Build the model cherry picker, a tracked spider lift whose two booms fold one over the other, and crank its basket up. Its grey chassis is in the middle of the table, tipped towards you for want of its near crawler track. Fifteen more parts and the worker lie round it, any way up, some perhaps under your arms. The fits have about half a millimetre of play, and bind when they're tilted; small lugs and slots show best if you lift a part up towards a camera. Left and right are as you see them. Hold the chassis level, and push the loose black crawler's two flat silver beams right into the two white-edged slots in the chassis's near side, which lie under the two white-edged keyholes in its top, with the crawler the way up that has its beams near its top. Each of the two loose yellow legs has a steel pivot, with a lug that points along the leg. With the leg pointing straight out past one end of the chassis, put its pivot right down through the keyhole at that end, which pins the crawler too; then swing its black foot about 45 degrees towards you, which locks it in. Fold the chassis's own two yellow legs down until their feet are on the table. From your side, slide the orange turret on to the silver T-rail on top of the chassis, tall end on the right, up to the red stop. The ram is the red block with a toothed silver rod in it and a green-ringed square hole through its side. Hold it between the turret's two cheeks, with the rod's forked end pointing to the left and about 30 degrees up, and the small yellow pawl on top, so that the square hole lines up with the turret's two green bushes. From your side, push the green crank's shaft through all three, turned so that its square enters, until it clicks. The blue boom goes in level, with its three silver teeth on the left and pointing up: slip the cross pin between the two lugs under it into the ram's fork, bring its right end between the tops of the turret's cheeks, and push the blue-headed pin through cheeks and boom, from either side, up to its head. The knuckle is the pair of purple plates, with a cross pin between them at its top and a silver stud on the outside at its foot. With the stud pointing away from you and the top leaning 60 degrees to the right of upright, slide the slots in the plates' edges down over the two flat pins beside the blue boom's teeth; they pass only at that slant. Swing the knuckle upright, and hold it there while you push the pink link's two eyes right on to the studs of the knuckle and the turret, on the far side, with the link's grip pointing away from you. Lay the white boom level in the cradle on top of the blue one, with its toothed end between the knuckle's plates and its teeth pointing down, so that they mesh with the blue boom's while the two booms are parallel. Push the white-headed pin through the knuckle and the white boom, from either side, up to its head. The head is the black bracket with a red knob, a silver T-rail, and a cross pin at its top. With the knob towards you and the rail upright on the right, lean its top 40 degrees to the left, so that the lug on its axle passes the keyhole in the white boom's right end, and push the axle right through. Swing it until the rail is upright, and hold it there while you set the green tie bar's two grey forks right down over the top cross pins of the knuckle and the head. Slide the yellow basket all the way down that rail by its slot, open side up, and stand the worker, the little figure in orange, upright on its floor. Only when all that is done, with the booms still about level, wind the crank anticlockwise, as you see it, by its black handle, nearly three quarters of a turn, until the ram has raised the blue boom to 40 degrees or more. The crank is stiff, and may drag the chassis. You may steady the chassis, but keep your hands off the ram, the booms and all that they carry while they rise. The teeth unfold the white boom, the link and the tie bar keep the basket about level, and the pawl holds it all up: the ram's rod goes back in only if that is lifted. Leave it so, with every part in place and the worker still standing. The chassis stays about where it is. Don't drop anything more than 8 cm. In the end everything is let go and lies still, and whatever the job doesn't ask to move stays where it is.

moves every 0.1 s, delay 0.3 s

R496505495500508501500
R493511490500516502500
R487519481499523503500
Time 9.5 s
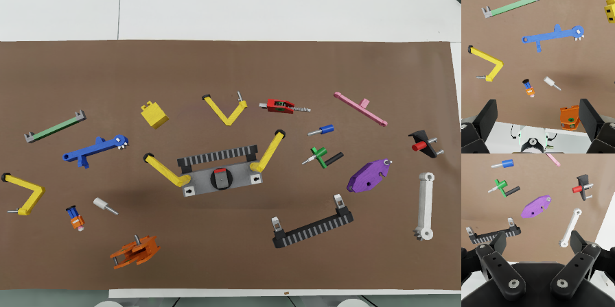C584 R608599266501600494599500510088e602547153 L387604265500600493599501514087e396548152

R481525474500527504500
R476529467500526505460
R473530461501525505460
R476525463501521505461
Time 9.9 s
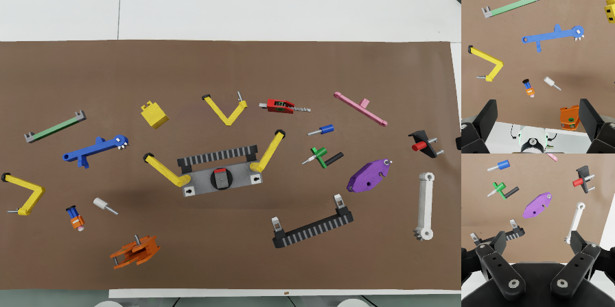C584 R607604264499600492600500492088e602547151 L387604265500600493599501514087e396548152

R476526462501519505476
R476527462501519505491
R475530462501519505500
R474532462501519504500
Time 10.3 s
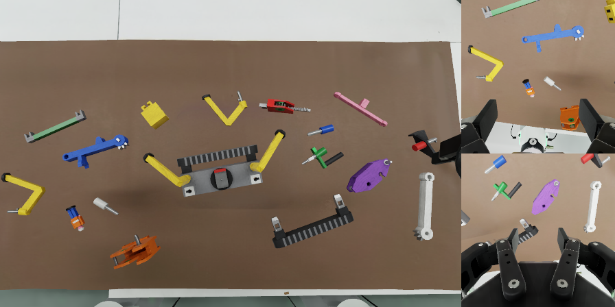C584 R601612256495599491596502471048e601546144 L387604265500600493599501514087e396548152

R474533461501519504500
R474532461501519504500
R479524468502515504500
R480523469502515504500
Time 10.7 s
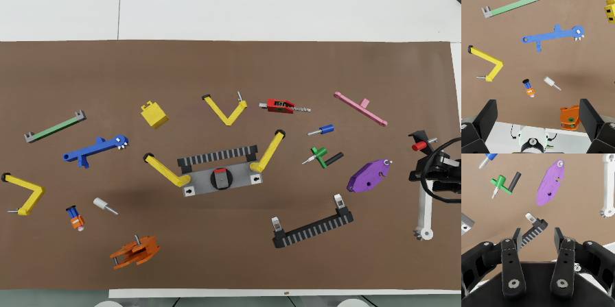C584 R595622247492599490589503454048e600545136 L387604265500600493599501514087e396548152

R479524469501516504500
R477528467501518504500
R480523472501515503500
R480524471501515503500
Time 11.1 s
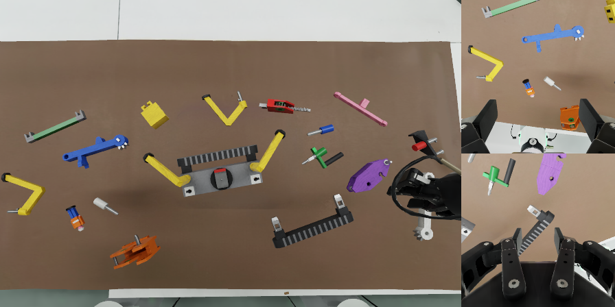C584 R590631239489599490581503442048e599545129 L387604265500600493599501514087e396548152

R479525470501516503500
R478529468500518504500
R482523474501515503500
R482524474501516503500
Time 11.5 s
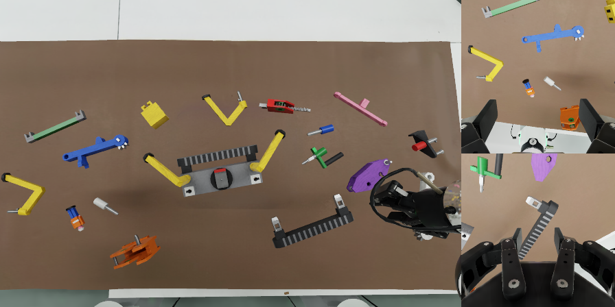C584 R584639232486598489572503431048e598546124 L387604265500600493599501514087e396548152

R481525474501517503500
R479528472500519503500
R479532471499521503500
R480532472499522503500
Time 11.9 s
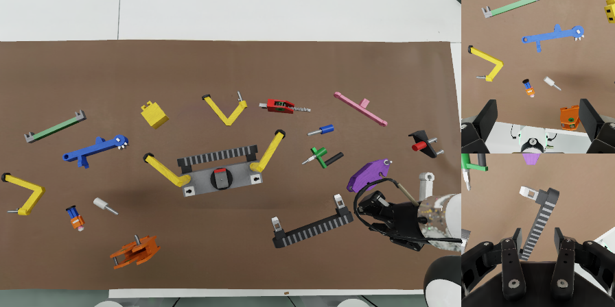C584 R579648226483598489562502421048e597546120 L387604265500600493599501514087e396548152

R483527476500520503500
R486524482501516503500
R489519487501512502500
R490516490502509502500
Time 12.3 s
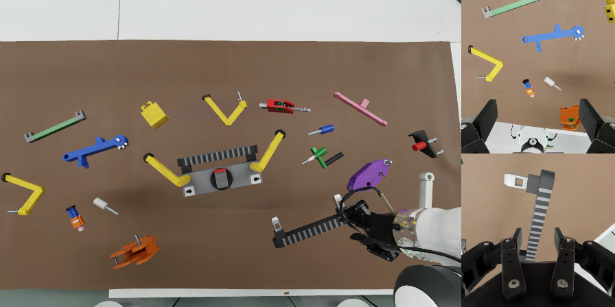C584 R574659219480597488546499411048e597547117 L387604265500600493599501514087e396548152

R491513492502507502500
R491511494502506502500
R492509496502505502500
R492508497501505502500
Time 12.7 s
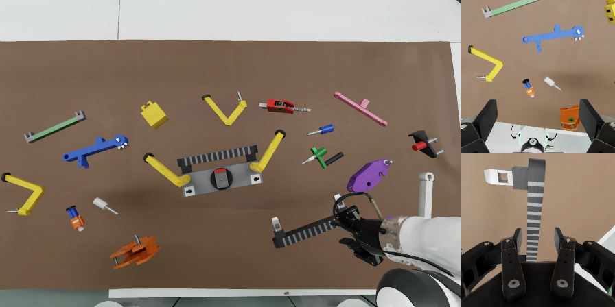C584 R572666216478597489538498408048e596547117 L387604265500600493599501514087e396548152

R492508497501505502500
R492508498501505502500
R492508498501504502500
R493506499501504501500
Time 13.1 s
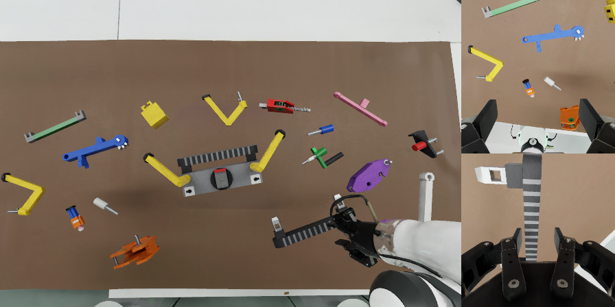C584 R571668214478597490536499407048e596547117 L387604265500600493599501514087e396548152

R494504500501503501500
R494503501501503502500
R494502501501503502500
R495502501501503502500
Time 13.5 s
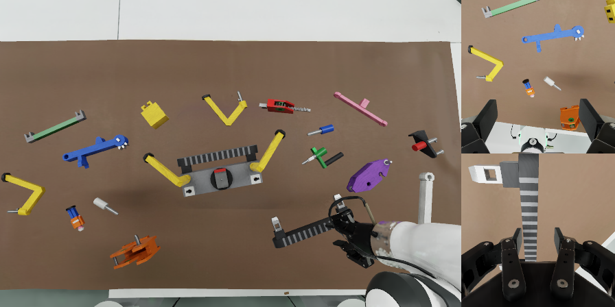C584 R570670214478597491535499406048e596547117 L387604265500600493599501514087e396548152

R495502501500503502500
R496502500
R497501500
R498501500
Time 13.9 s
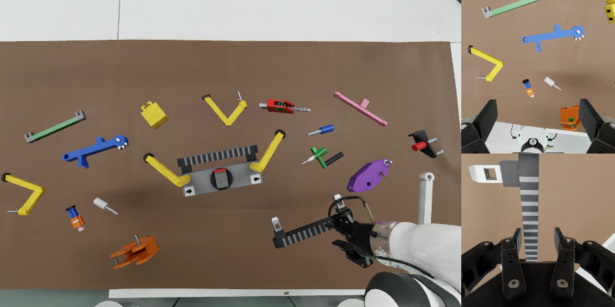C584 R570670214477597491533500406048e596547117 L387604265500600493599501514087e396548152

hold
hold
hold
hold
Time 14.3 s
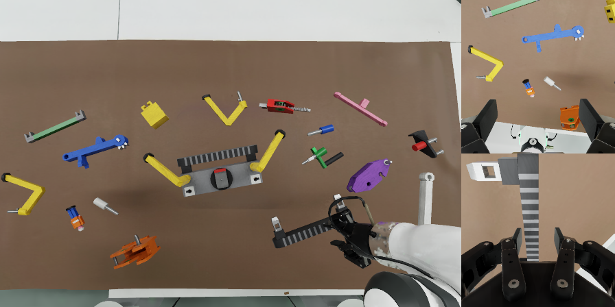C584 R569670214476597492532500405048e596547117 L387604265500600493599501514087e396548152

R496505504
R492510508
R492510507
R493513505
R494512503
R495511503
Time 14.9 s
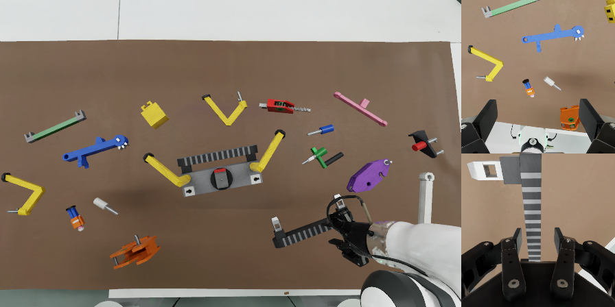C584 R568672215476597492532500405048e596547119 L387604265500600493599501514087e396548152

R496510502
R496509501
R497509501
R497509500
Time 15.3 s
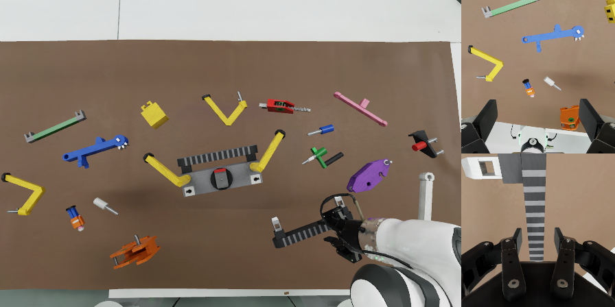C584 R566676215476597492531500405048e596546123 L387604265500600493599501514087e396548152

R498509500
R498506500
R499503500
hold
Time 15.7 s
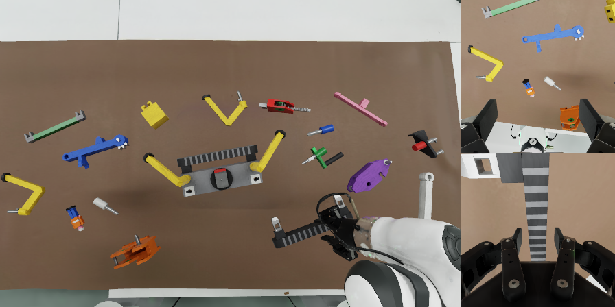C584 R565679215476597491531499405048e595546126 L387604265500600493599501514087e396548152

hold
hold
R500499500501498500460
R500499500501498500460
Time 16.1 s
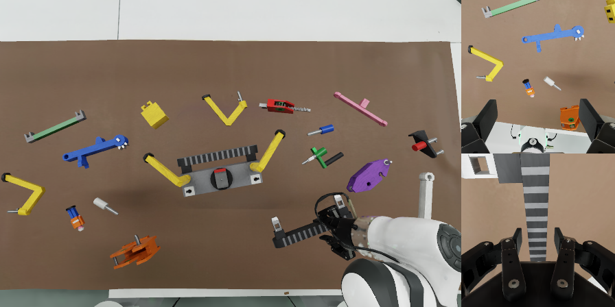C584 R565680215476597491531499405048e595546127 L387604265500600493599501514087e396548152

R500499500501498500460
R501499500501499500468
R501499500501499500475
R501499500501499500475
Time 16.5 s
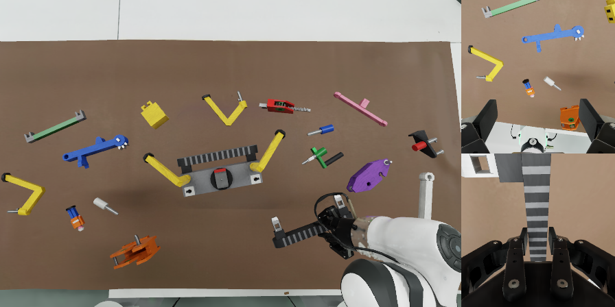C584 R565680215476597491532499405025e595546127 L387604265500600493599501514087e396548152

R501499500500499500475
hold
hold
hold
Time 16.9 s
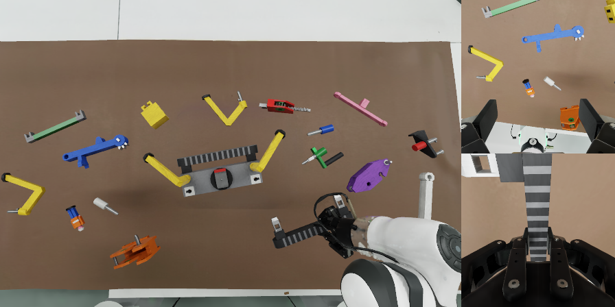C584 R565680215476597491533500405025e595546127 L387604265500600493599501514087e396548152

hold
R501497499
R501494499
R501486499
R501479499
R501467500
R501455502
R503460503
R506469503
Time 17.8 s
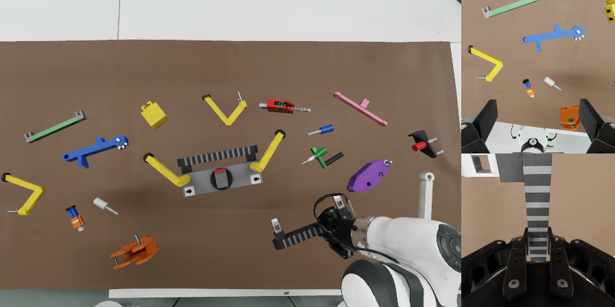C584 R564679214476596490534499406025e595546126 L387604265500600493599501514087e396548152

R509480502501502497490
R509487501500503497490
R510490501500503497490
R508491501500502498490
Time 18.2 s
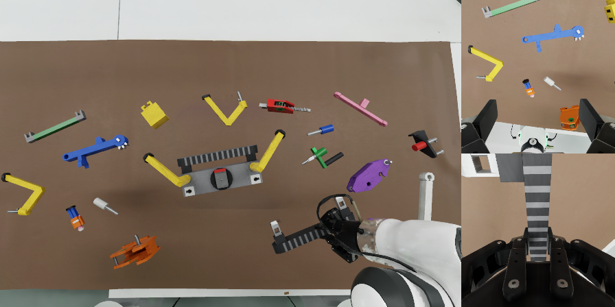C584 R563671215474596491535501406025e596546120 L387604265500600493599501514087e396548152

R505492501
R501494501
R500497501
hold
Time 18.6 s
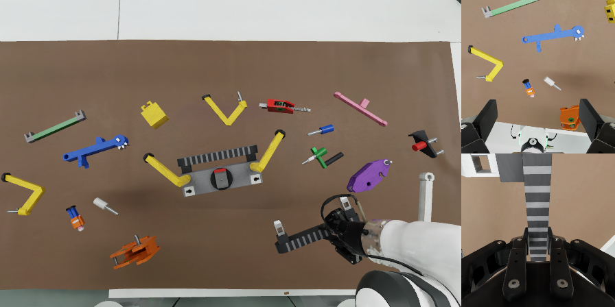C584 R565669215476597492533500405025e596547118 L387604265500600493599501514087e396548152

hold
hold
hold
hold
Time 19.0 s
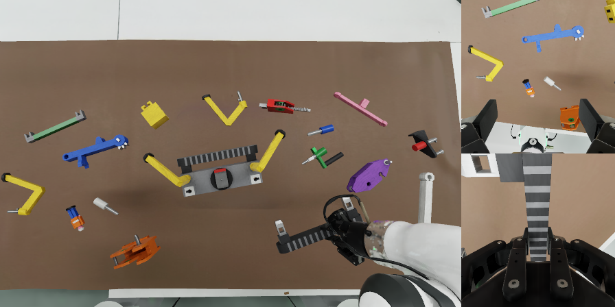C584 R565668215476597492532500405025e596547117 L387604265500600493599501514087e396548152

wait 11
R484504498500501500490 L507503499501492499500
R470506496500503500490 L514507497503485499500
R468506496500504500490 L515507497503485499500
R459506496500505501490 L521509495504484498500
R453506497501505503490 L525508492504484498500
R447507497501506503490 L528509490505482497500
R457506499501505503490 L523506489504487498500
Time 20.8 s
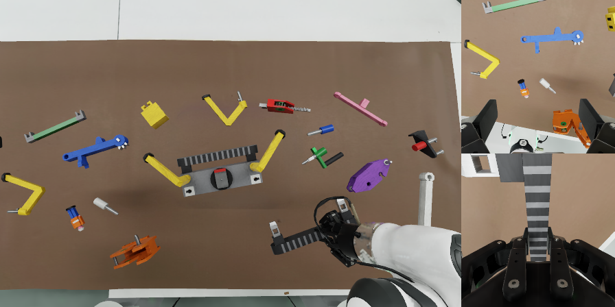C584 R560670213478597492531499405025e595547118 L389606265501600493596501526087e396548151

R455506499500505503490 L526508488504486498500
R453506501500505504490 L529510488504485497500
R447506501500505504490 L535513488505483497500
R455505501500505504490 L529511489504486497500
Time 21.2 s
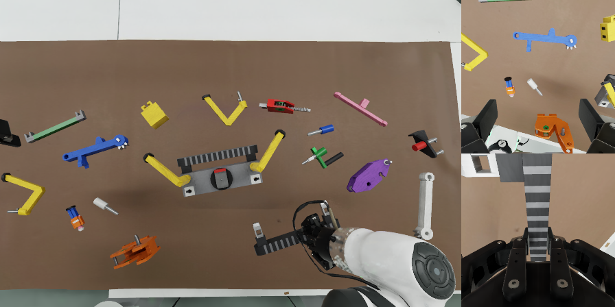C584 R548672212479597493529499404025e594547120 L395609264503600496592499540087e397547147

R453506501499505504490 L531513487504486497500
R451506502500505504490 L534514487504485497500
R446507503500505504490 L539516486504483497500
R454506502500505504490 L533513487503486497500
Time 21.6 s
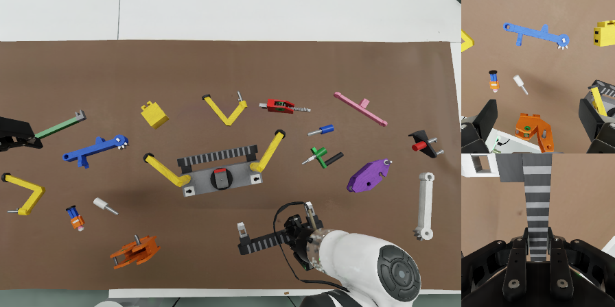C584 R537673211478597494527500404025e592546125 L404613262505600499585496552087e398547143

R453506504499505504490 L534514486503486497500
R452506507499505503490 L536515487504485497500
R448507509499505503490 L541518486504483496500
R457506508500504502490 L534515487503486497500
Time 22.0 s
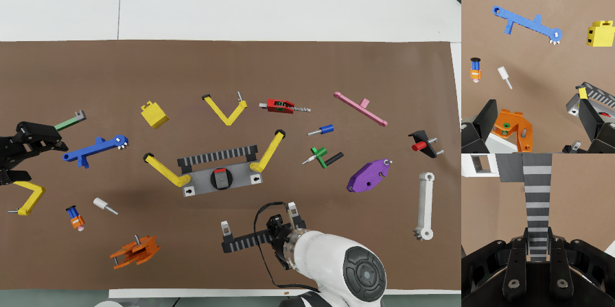C584 R525675212477597495525500403025e590546132 L413618260507600502577494563087e400547139

R461507514500504502490 L535515486503486497500
R465506519500504501490 L536516487503485496500
R464506523500505501490 L541518486504483496500
R469504520500504502490 L533514487503487496500
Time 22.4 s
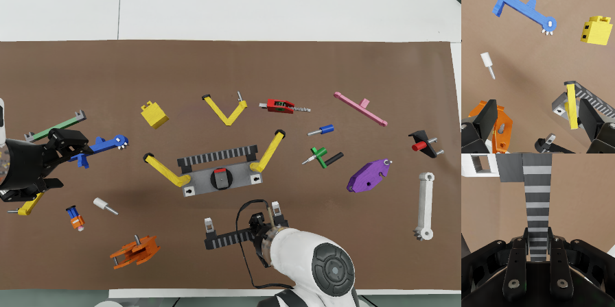C584 R513677213476597495521500402025e588546140 L424624258509600504567491573087e401547137

R475504521500503502490 L533515487503486496500
R482503523 L534516487503485496500
R486501526 L539518487503484496500
R489500522 L533515488503487496500
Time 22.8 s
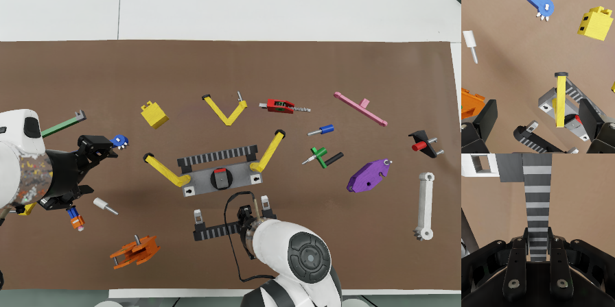C584 R505678218475597496518500402025e586548150 L435630256511599507557488581087e402547135

R491500515 L533516488502486496500
R493500508 L534517488502485495500
R495500503 L538519488502483495500
R496499502 L532516490502486496500
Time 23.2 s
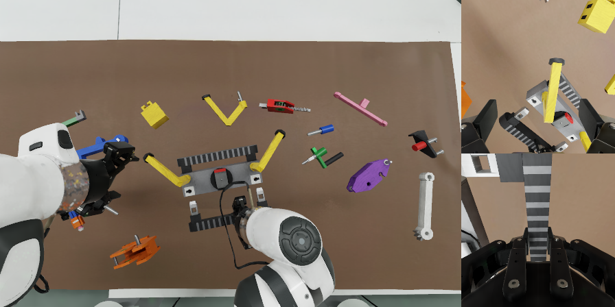C584 R503678224475597496518500402025e586549155 L445636254513599510545485588087e404547134

R497499502 L533518491502486496500
R497499502 L534520492502484494500
R497500501 L539523493502482493500
R497500500 L530519494501487495500
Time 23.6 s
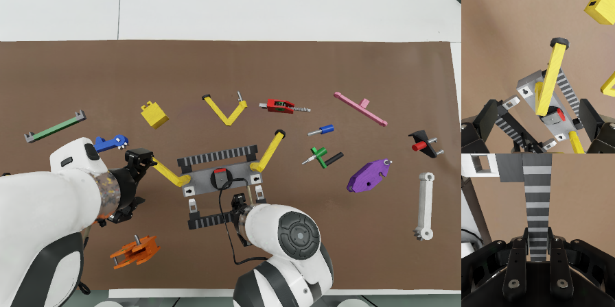C584 R503678225475597496517500402025e586550157 L455641251514598513532483593087e405547133

R498501500 L531521495500486494500
R498501499 L534523497500484493500
L534524498500483493500
L537529497500481492500
